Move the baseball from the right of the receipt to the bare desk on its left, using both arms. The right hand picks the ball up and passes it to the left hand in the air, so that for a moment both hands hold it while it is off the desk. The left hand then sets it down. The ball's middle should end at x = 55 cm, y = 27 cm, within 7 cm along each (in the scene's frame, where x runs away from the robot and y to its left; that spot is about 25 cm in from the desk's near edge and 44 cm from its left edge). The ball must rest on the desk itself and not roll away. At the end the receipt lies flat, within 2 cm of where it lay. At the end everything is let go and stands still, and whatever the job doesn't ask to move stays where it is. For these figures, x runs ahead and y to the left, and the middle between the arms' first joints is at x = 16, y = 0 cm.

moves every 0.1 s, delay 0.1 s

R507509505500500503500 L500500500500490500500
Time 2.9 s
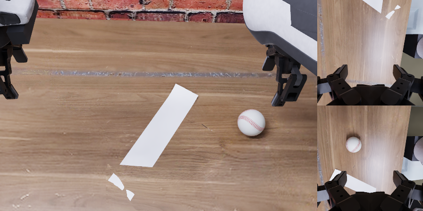C556 R555630345497600497501497400085e557543229 L429625345501600501504501400085e432543226

R513518510500500506500 L500500500500481500500
R520530515501500509500 L500500500500471500500
R524540518500500511500 L501500500500465500500
R525545519500500512500 L501500500499462499500
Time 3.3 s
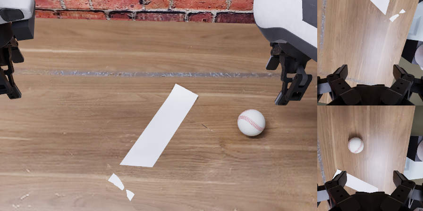C556 R560634348491600498500498400085e559541233 L429625345501600501527500404085e434543226

R518536514499499509500 L501500500500472499500
R516536515499499509500 L500500500499471499500
R516537517500499510500 L501500500499468499500
R518541519501499511500 L501500500499463499500
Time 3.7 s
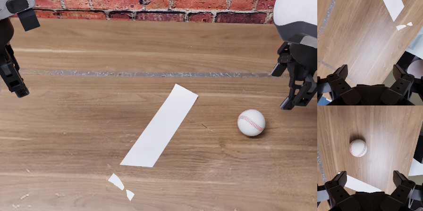C556 R565643351483598498500498400085e561538241 L429625345501600501552500414085e437543227

R515533515500499508500 L501500499499472500500
R513536516499499508500 L501500499499471500500
R510538519500499509500 L501500499499468500500
R511543522500499511500 L502499499499463499500
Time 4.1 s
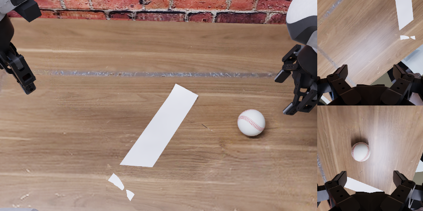C556 R570652354474596499500499400085e563536252 L429625346501600501576500434085e441543227

R510535517500499508500 L501499498499473499500
R508538516499499507500 L501499498499472499500
R504538516500499507500 L501499498499472499500
R501538515500498507500 L502499497499471499500
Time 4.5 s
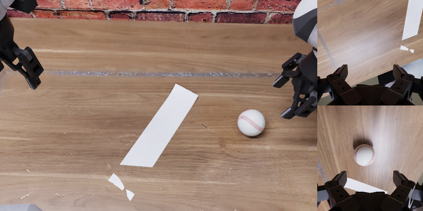C556 R571663358463593500500500400085e564535267 L429625346501600501593500463085e445544228

R502536513500498506500 L502500497499474499500
R503530511500498504500 L502500497499480499500
R502526510500499503500 L502500496498483499500
R500521508500499503500 L502500496498485499500
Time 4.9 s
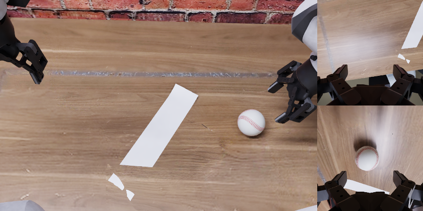C556 R571671360457591499501499400085e564536277 L429625347501600502599499484085e448544228

R498518507 L502500496498487499500
R498516506501499502500 L502500496498488499500
R498515505501499502500 L502499496498489499500
R498515505 L502499496498490499500
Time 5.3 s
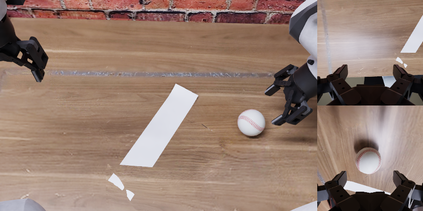C556 R570675361455589499501500400085e563537283 L429625346501600502600499495085e450544228

R498515504500499502500 L502499496499490499500
R499513504 L502499496499492499500
R500511504 L502499496499495500500
R500508504 L502500496498497500500
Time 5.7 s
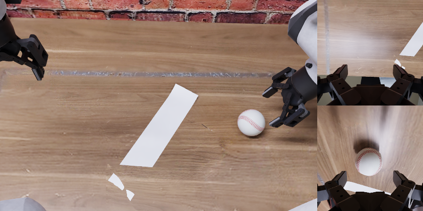C556 R570677361454589499501499400085e563538285 L429625347501600502600499502085e450545228

R500506504 L503500496498497499500
R500505504 L502500496498498499500
R499505503 L502500496
R499505503 L502500496
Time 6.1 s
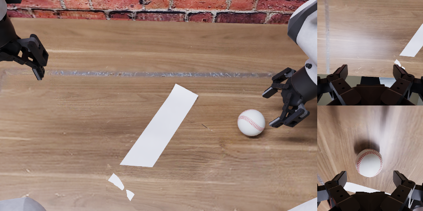C556 R570678362454589499501499400085e563538286 L429625346501600502600499502085e451545228

R499505503 L502500496
R499505503 L502500496
R499505503 L502500498
R499505503
R500505502
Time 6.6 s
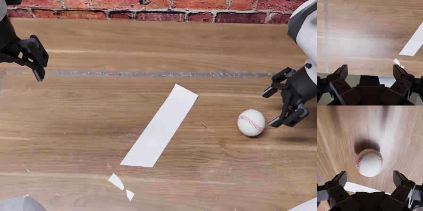C556 R570678362453588499501500400085e563538287 L429625346501600501600499503085e451545228

R501504501
R501502500
hold
hold
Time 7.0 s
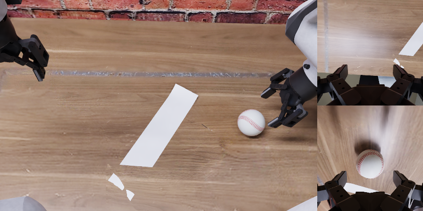C556 R569679362453588498502499400085e563538289 L429625346501600501600499504085e452545228

hold
R497509500
R492519500
R489528499
R488533497
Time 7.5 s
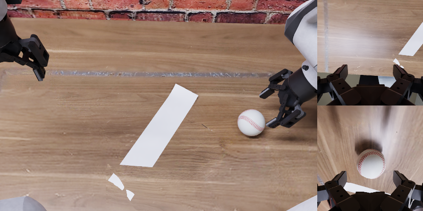C556 R568681363452588500501500400085e562539290 L429625346501600501600499504085e452545228

R491527497
R492523497
R494519499
R495514500
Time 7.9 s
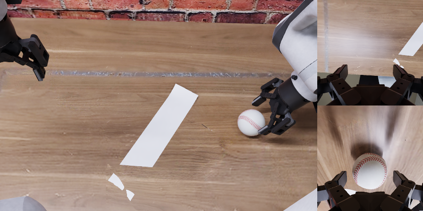C556 R565689362452588499502499400085e560541297 L429625346501600501600499504085e452545228

R495512501
R495511501
R495510502
R495510501
